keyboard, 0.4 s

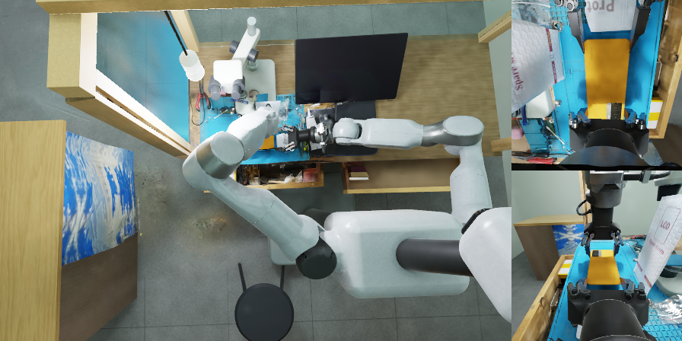R 65 1133 239, -91 42 -3, -3 2 100, 73. L -62 1149 235, -29 96 -2, 3 -1 -100, 75. Camera 1164, 0 100 10, 100 0 0

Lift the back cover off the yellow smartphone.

R> d36 r9 w1 x8 L> x4
